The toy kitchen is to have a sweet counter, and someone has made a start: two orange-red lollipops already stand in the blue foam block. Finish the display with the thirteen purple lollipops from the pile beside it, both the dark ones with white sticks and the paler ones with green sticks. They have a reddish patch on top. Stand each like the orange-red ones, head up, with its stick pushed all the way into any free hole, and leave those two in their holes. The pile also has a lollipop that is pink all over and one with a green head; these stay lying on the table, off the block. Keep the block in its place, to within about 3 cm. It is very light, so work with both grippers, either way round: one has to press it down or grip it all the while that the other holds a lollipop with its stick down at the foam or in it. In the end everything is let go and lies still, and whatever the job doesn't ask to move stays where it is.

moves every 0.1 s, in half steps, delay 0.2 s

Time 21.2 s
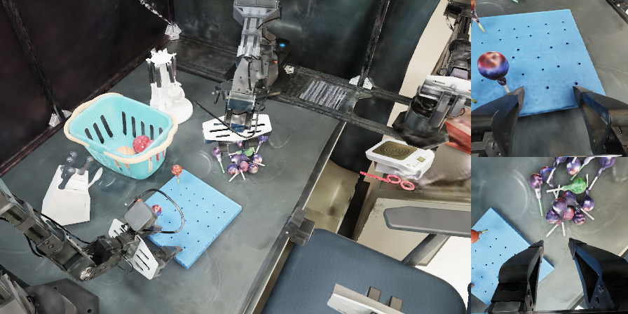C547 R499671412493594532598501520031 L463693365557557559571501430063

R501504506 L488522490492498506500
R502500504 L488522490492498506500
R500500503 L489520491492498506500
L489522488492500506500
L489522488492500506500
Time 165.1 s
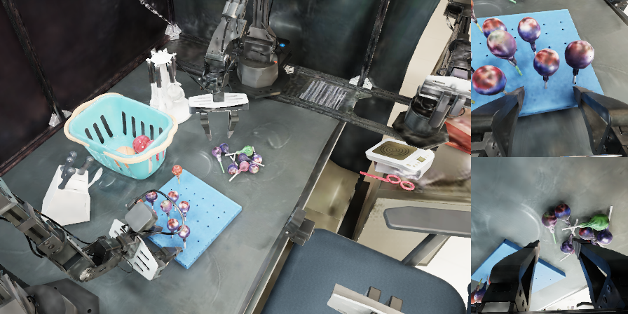C547 R488684436498598479599505514042 L464693365558557559570501429063

R490560487493502502500 L486520491492496506500
R492554488 L485524490492496506500
R495534493 L484524492492498506500
R497520500 L485526493492498506500
R496514505 L486524491492498506500
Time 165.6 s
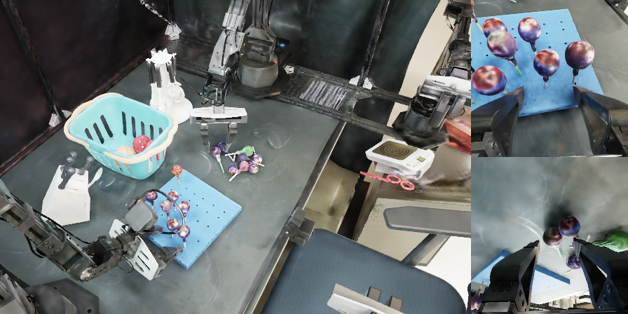C547 R487694433495596471599509513042 L464693365558557559571501429063

R498514506 L485524490491496508500
R498512506 L485520490491498508500
R499512507 L485520493491498508500
R498512506 L485520493491498508500
R498512506 L486522491492498506500
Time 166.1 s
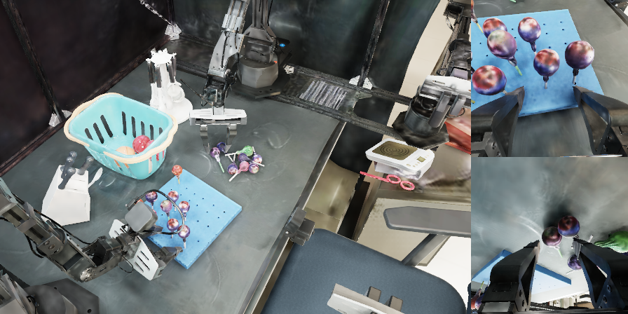C547 R487694433495596471599509513042 L464693365558557559571501429063

R499512504 L485524490492498506500
R498512506 L486524491492498506500
R498512506 L486522491492498506500
R498512506 L486522491492498506500
R498512506 L486522491492498506500
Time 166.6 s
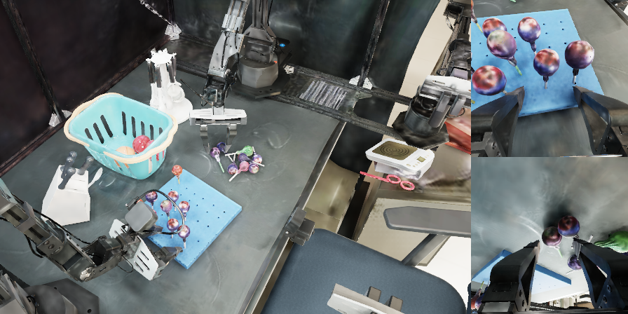C547 R487694433495596471599509513042 L464693365558557559571501429063

R501480506504498498500 L486520491492498506500
R501444506507496498500 L486520491492498506500
R513414490518484497500 L486520491492498506500
R524394468525472498500 L484520492492496506500
R547418453531462500500 L487518494492496506500
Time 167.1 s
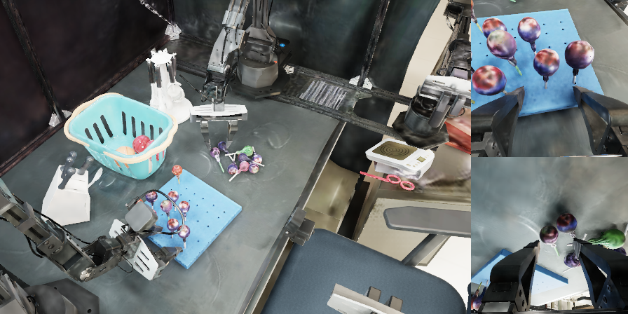C547 R488688434498597477598506517042 L464693365558557559571501429063

R561444441533458504500 L486520491492498506500
R559476445525464505500 L485522493492498506500
R550490448517472504500 L485524493492498506500
R525496466507484504500 L486524491492498506500
R508496481502494501500 L486522491492496506500
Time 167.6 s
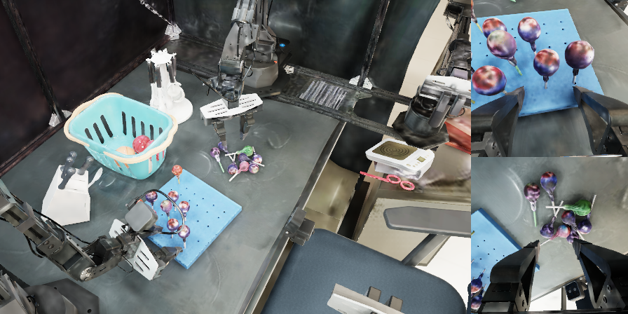C547 R500677424501600499590500543042 L464693365558557559570501429063

R499494489 L486520491492496506500
R495494491 L485522493492498506500
R494496492 L485522493492498506500
R494496492 L486522491492498506500
R495496493 L485522493492496506500
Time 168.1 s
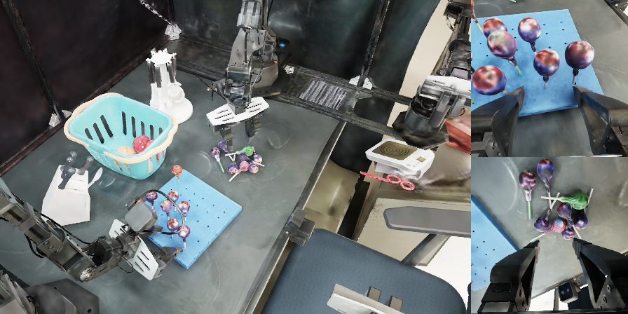C547 R502677423500600501589500546042 L464693365558557559571501429063

R498496496 L486522491491498508500
L486522491491498508500
L485524490491498508500
L486522491492498506500
L484522492492496506500
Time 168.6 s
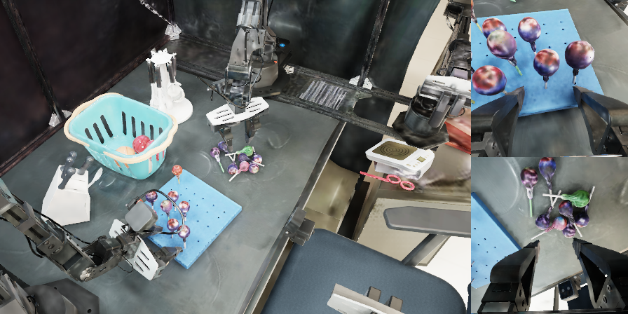C547 R502677422500600500589500546042 L464693365558557559571501429063

L486520491492498506500
R483506530493502499500 L485522490492498506500
R469510560487506497500 L485522493492498506500
R455516590477510497500 L485522493492496506500
R452524600468510497500 L486522491492498506500
R461544582473510501500 L486522491492498506500
R469562563481510505500 L484522492492496506500
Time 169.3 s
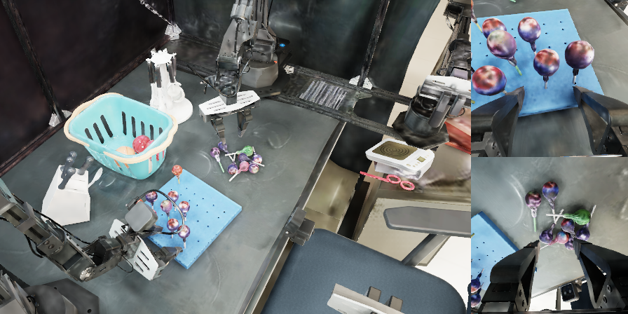C547 R495679434501599487590504543042 L464693365558557559571501429063

R489572532490506502500 L486522491492498506500
R498570509 L485522493492498506500
R504564501 L486522491492498506500
R506556502503498500500 L486522491492498506500
R506536505 L484522492492496506500
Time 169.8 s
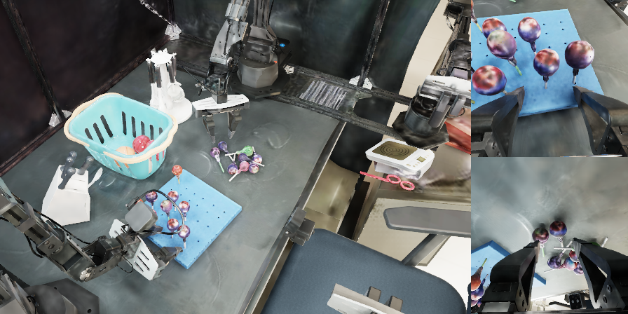C547 R490691439498597477592511538042 L464693365558557559570501429063

R508522509 L486520491492498506500
R510516513 L488520490492498506500
R511512512 L486522491492496506500
R510512510 L486522491492498506500
R508508506 L484524492491498508500
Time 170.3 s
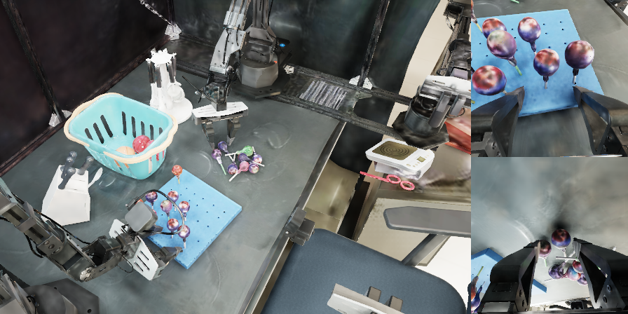C547 R489695439498597477592511538042 L464693365558557559571501429063

R506506505 L486522491492498506500
R503504503 L486522491492498506500
L486522491491498508500
L485520493492496506500
L486520491492498506500
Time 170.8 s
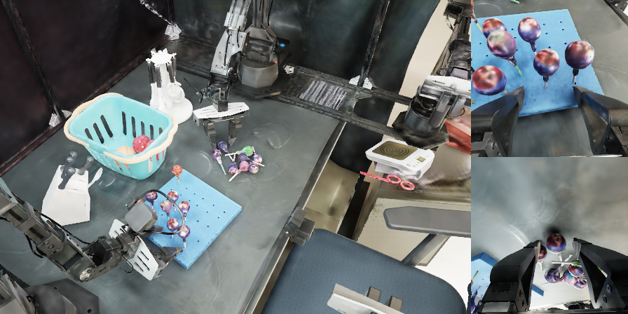C547 R490696440498598478592510539042 L464693365558557559571501429063

R500500500500500500460 L486522491492498506500
R500498500500500500460 L484522492492496506500
R500500500500500500473 L485520493492498506500
R500500500500500500478 L486522491492498506500
R500500500500500500478 L486522491492498506500
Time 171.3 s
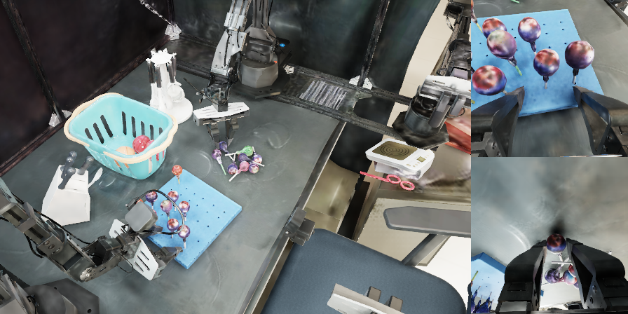C547 R490696440498598478592510539023 L464693365558557559571501429063

R500500500500500500478 L486520491492498506500
R483478520500508500490 L485520493492496506500
R470460540500514500490 L485522490492498506500
R469412516485492511490 L485522490491498508500
R477378484474466522490 L485520493492496506500
R507384438465438533490 L486522491492498506500
R522398407460424539490 L486522491492498506500
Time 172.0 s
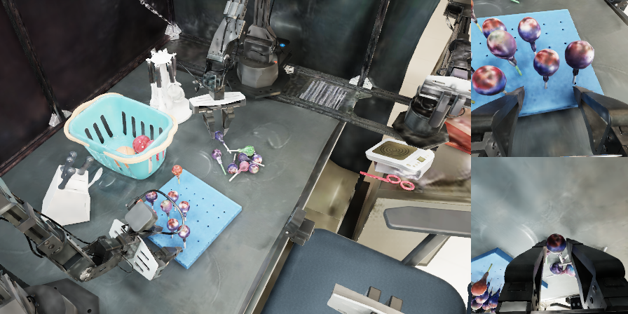C547 R487684443495596473588517544023 L464693365558557559571501429063

R536426390458418545490 L485522493492498506500
R539444390454420550490 L485522490492498506500
R535456391453426557490 L485522493492496506500
R530466398455432564490 L486522491492496506500
R522474401460438571490 L484524492491496508500
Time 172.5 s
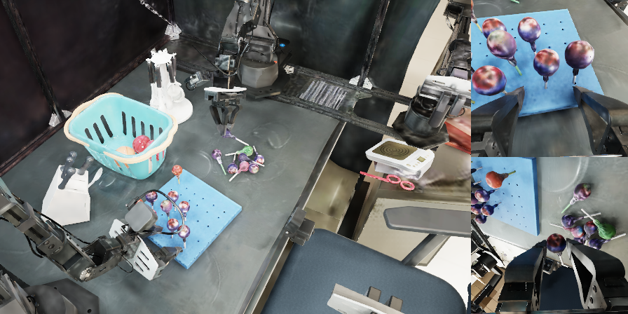C547 R494670422490579440534559573023 L464693365558557559570501429063

R514474401461444576490 L486526491491498508500
R499474398461454585490 L486524491492498506500
R490472396462462590490 L484526492492498506500
R468466388464476594490 L485524493491498508500
R453458381465484596490 L486520491491498508500
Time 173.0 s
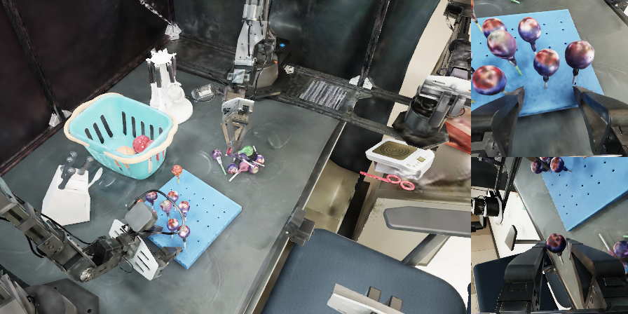C547 R497667401483551416458574553023 L464693365558556559571501429063

R439466375469494594490 L486520491491498508500
R432478372473502589490 L486520491491498508500
R441504386479508573490 L486520491492498506500
R448524406481510557490 L486520491492498506500
R462534435486508535490 L486522491492498506500
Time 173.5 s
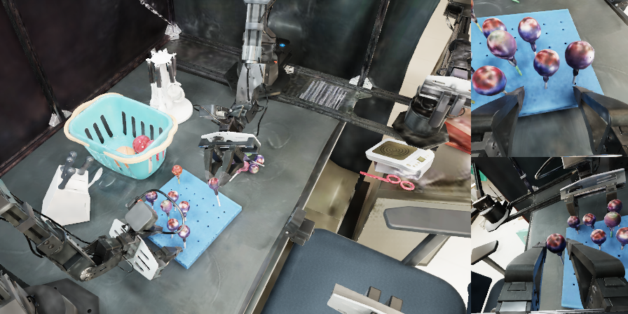C547 R485666376465517408414533539023 L464693365558557559571501429063

R477528455489504520490 L486524491492498506500
R483506476491502508490 L486524491492498506500
R490486487492502504490 L486524491492498506500
R490472490492502504490 L485524490491498508500
R491472492492502501490 L485520493492498506500
